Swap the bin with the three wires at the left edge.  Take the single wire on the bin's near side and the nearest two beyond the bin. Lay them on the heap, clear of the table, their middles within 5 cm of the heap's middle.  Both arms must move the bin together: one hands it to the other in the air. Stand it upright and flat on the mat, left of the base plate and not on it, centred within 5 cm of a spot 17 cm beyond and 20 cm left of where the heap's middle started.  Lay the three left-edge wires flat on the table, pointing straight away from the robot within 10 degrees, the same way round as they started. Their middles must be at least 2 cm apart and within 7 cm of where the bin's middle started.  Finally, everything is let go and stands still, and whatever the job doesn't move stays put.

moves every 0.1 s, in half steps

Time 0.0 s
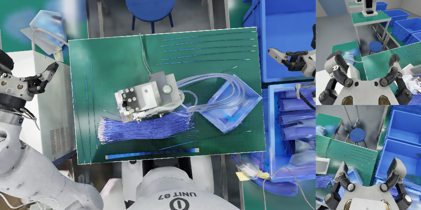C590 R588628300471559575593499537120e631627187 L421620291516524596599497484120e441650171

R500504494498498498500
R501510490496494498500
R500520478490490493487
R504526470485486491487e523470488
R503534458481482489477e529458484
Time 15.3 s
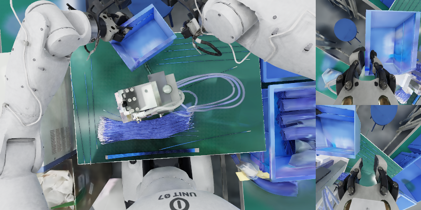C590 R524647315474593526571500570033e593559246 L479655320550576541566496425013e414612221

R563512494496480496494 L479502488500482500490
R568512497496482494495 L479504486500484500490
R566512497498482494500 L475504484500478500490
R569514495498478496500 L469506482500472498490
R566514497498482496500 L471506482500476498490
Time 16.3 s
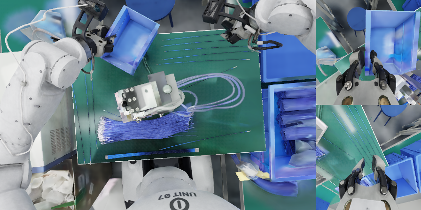C590 R553653312475596513541498591022e607561241 L464657314530576558591496458013e404616208

R562516498498482496500 L471504482500476500490
R555528492498482494500 L469514478500476500490e492518467
R555538484496476494500 L462522471500470500490e491520461
R541532487496484496500 L474522476498478500490
R531540484496486496495 L476532474500484500490
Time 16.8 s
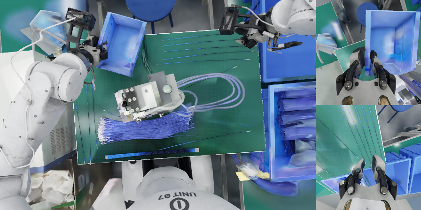C590 R568660310478597507523499597021e612565239 L454661309514576563598497481013e401619200

R526554476496478496495 L468542472502480500490
R522550475496484496500 L472544470498484500490
R514548475496488496500 L484538477498492500490
R506550474498484498500 L485532485500492500490
R506552472496484498500 L485536483500492500490
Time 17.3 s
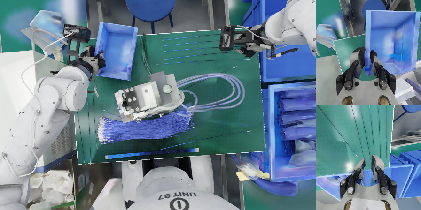C590 R572672305481598502507499600017e613570240 L448670304507576565600497492013e399621193

R505534480496492498500 L491524489
R503526484498494498500 L494516494
R503524486500492498500 L496512498
R501526484498492498500e492500505 L496512498
R501520488498494500500e487496507 L496512498
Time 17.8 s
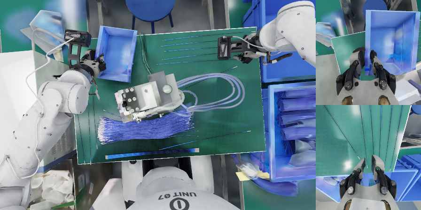C590 R572679301482598499501501600017e613572241 L448673302507576565600497493013e399622191

R505516492 L496510500
R506510496500496498500 L496510500
R502510494 L498508500
R503512492498496498500 L500508500
R501514492 L500508500
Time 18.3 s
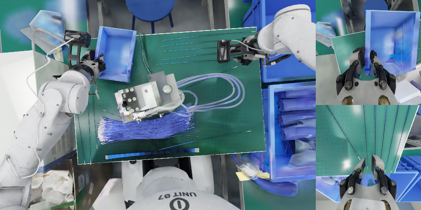C590 R573681300483599499498501600017e612572241 L447674302506576565600497493013e399622191

R501514492498496500500e487494507 L500508498
R502508496e488492505 L500506498
R506502500 L502504500
hold
hold
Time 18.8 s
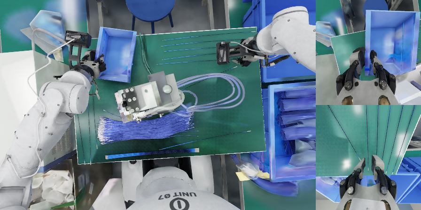C590 R573683299483599498496502600017e610572242 L447675302507576565600497493013e399622191

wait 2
R504510498 L500502500500498500533
R508520497 L500502500500498500533
R508526495 L500502498498500500526
R506526494 L500502498498500500507
R504518496e485498507
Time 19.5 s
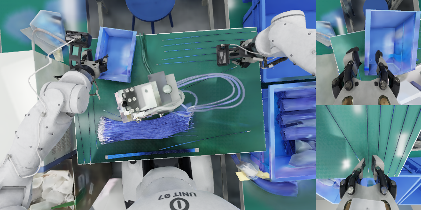C590 R574687299483598498496501600017e610573243 L447675302506576565600497494044e399622191

R502512498e483492507
R502506500 L497486490
R502506500 L495476480
R500506500 L494464474
R500506498 L494468472
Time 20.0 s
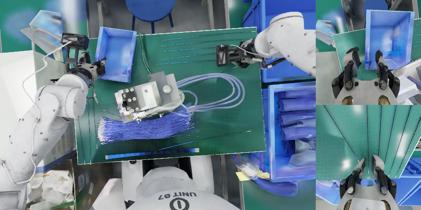C590 R575688299483599498496501600017e608573244 L447671299506576565600497494044e397620189

R500504498 L496472476
R500506498e486492505 L496478478
R500506498e483490507 L497482482
R502506498 L497486486
R500500500 L500500500
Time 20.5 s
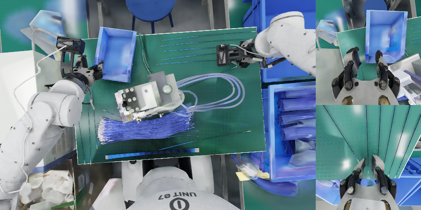C590 R575688299483598498496501600017e607572244 L446666295506576565600497494044e394617186

R500500500 L500500500
hold
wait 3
R500504496
R500504494
R498506494
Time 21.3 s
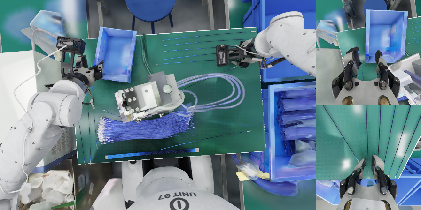C590 R575688299483599498496501600017e607572244 L446666295506576565600497494044e394617186

R500506496
R500506496
R500506496e492494503
R500506496e492494503
R500506496
R500506496
